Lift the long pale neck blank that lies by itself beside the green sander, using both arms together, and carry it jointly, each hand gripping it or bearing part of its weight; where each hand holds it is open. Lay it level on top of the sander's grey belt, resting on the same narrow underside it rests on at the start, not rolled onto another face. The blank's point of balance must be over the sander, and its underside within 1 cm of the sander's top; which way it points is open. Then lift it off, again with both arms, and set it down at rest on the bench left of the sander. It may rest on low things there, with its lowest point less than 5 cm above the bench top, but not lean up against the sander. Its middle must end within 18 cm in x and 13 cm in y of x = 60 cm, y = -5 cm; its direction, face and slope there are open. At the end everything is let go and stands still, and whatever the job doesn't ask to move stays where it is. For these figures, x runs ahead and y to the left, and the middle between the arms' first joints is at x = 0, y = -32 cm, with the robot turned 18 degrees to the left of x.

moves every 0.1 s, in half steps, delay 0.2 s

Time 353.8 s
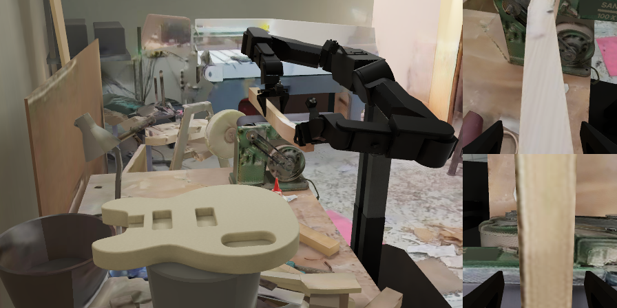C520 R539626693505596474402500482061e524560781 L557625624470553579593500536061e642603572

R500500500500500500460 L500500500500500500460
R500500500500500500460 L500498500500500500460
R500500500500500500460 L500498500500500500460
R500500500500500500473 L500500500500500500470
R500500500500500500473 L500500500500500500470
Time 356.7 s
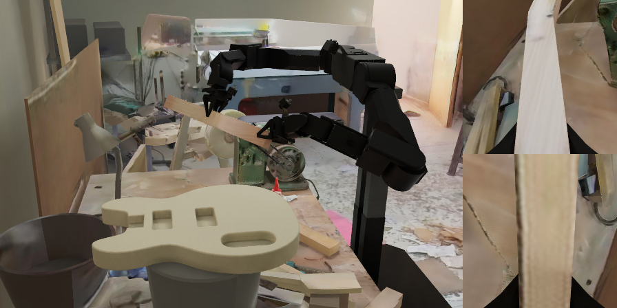C520 R479629693476584452426452453028e522576782 L523627636422539549563548561030e627626579

R464554496493490505490 L485572508496488504490
R470562497496490504490 L491576511498488502490
R474568497498490504490 L496578514498486500490
R476566495498488504490 L502582514498484500490
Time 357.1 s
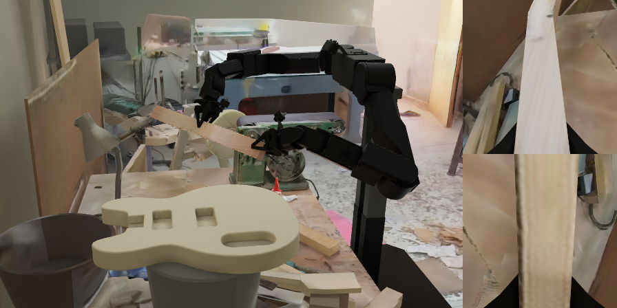C520 R471640693475581447432446450028e521583780 L518639639417536542555555563030e626638586

R479566494498488504490e497536475 L506584517500484500490
R485566494498486502490e497538475 L514580520500482498490
R493570493498486500490 L518578518500482498490
R493564493498484502490 L522574521500480500490
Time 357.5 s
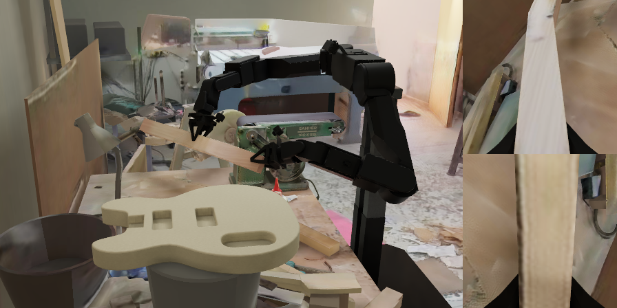C520 R466653693477579443439443445028e520589776 L518652643412534533547558566030e630649596

R495562489498484502490 L524576521500482498490
R497566492498486500490 L522578519500482496490
R499568492498486500490 L522580517500482496490
R501542492500492500490 L515556508502488496490
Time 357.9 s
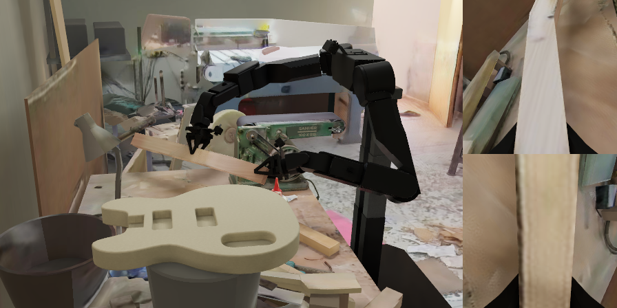C520 R464666693483577439446441440028e519595771 L521665649408533523538560570030e636658607

R501542494500494500490 L514558504500490496490
R499548490498490502490 L514564504498488500490
R501564488500488502490 L519582510500486496490
R507570493500492500490 L521584508501488494490
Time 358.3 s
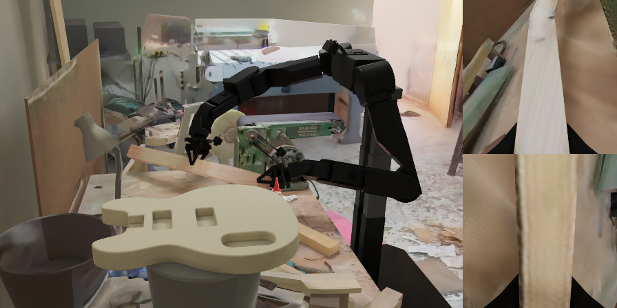C520 R463676692486577437450440438028e520601766 L523675653407532516533560573030e640662615

R504560496500494500490 L518576504501492494490
R505536494 L512550497500494496490
R503520490 L509532493498494496490
R505514494500498500540 L507518493
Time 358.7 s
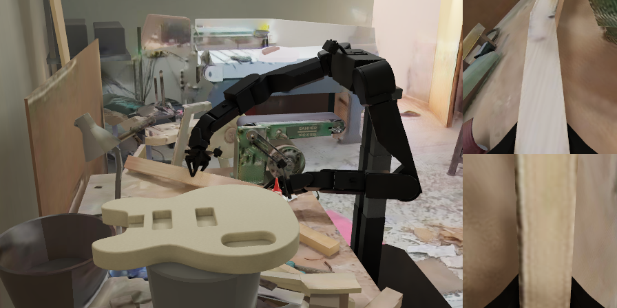C520 R464688692490576436453440435028e521607759 L526688656406532511529559575030e643665623

R502510496500498500540 L506514497
R504508498500500500537 L506510497
R507508495502500498517 L506508497
R509506493 L506506497
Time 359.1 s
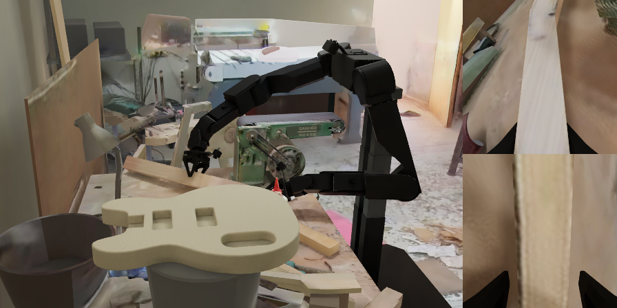C520 R463689692489576436454439435059e521607758 L526690655406533510528559575030e643666624

R509506491 L506506497
R507506493 L506506497
R504504498 L506506497
R504480519 L506506499
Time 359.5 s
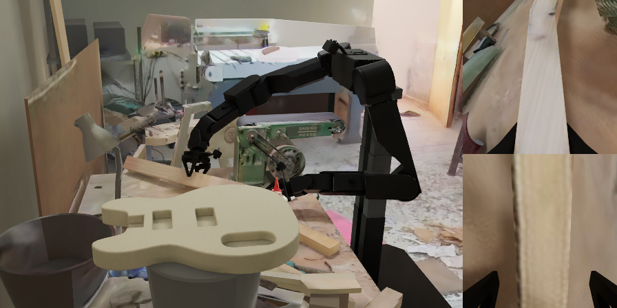C520 R463689691489576436454439435069e521607758 L526690655406533509528560575030e643666624

R508456537 L504504498
R508452539 L502504500
R497440546 L500502498511502493490
R508440535 L499504494519502488490
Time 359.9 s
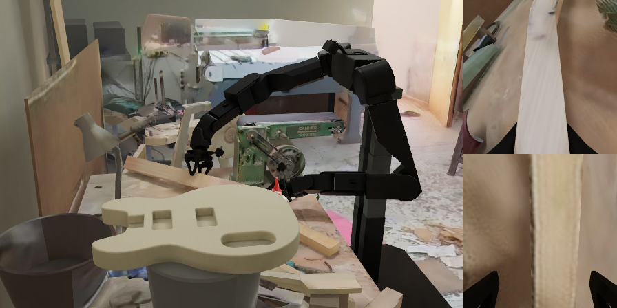C520 R465687695491578438454441434069e521605763 L526690655406533509528560575030e644666624

R513438528496496502500 L495498493517502490490
R505442531 L491496493517502488490
R505452525 L491496493517502488490
R506460519 L490496495513502491490
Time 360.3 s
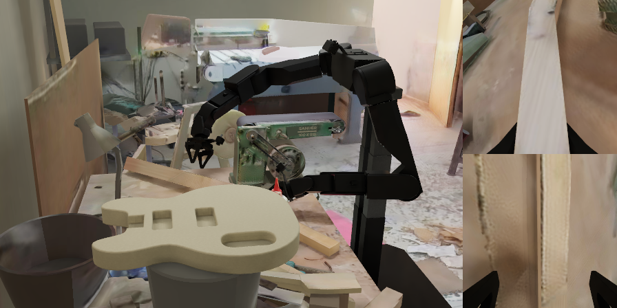C520 R466678703490578438454441433069e520599774 L527692654409539513532547582030e644665624

R505468511e507494531 L490496497509502495490
R503470510e507496527 L489498495515502492490
R503474508 L489500493521502488490
R505482513 L487500491515502492490
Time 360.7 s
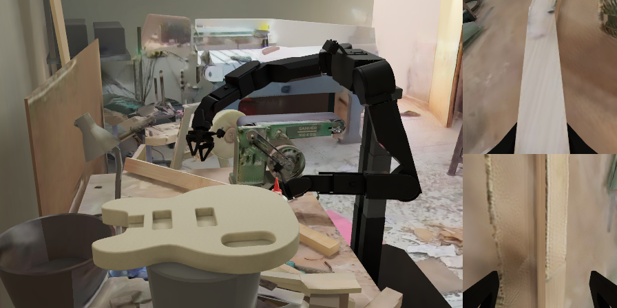C520 R466672707490578438455441433069e521596780 L527692653412544517535535587030e643665622

R501484508 L487502491519502488490
R498484502 L485504490526502483490
R498486502 L483506486526502483490
R498486502 L483508486526502485490
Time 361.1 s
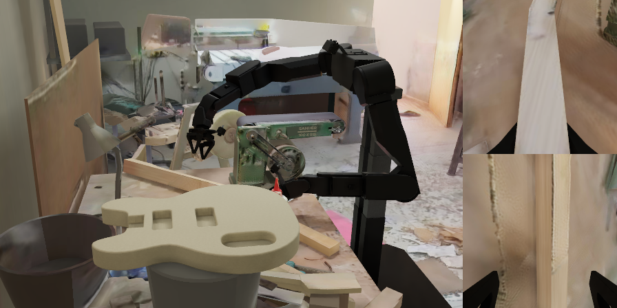C520 R467671708490578438455441433069e522596782 L526693652417549525537516591030e641665621

R498486502 L487506489513502491532
R498486502 L489504493500502498532
R498488502 L490500497500502500528
R500494502 L490494501500502502508
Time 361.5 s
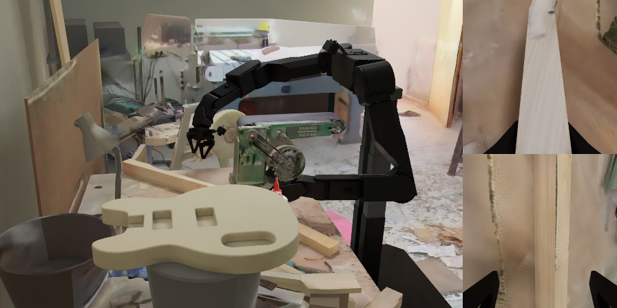C520 R467670708490577437455441434069e522595782 L525694650422553533539499592044e639664619

L490492499
L490492501
L490494499
L496498502
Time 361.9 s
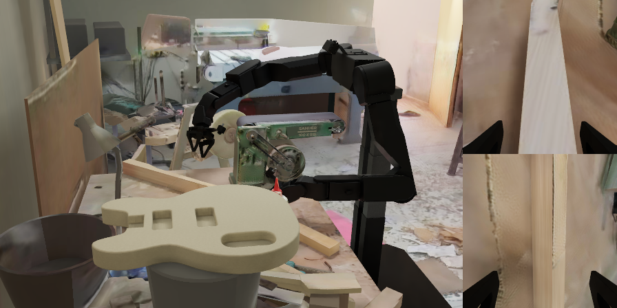C520 R467669708490577437455440434069e522595783 L525694650422553533539500592061e638664619

hold
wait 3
L511464495
L523430490
L527396489499500508500
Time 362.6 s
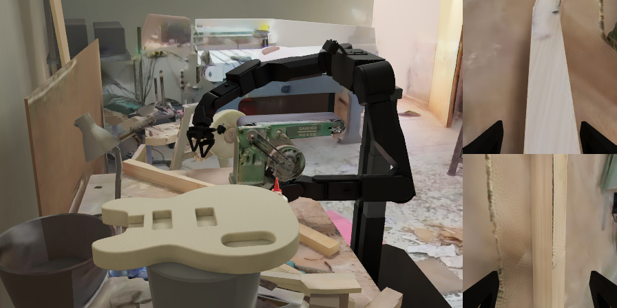C520 R467669708490577437455440434069e522595783 L524694650423554533539499592061e638664618

L536396488499500506500
L526436497
L512468499
L508494503
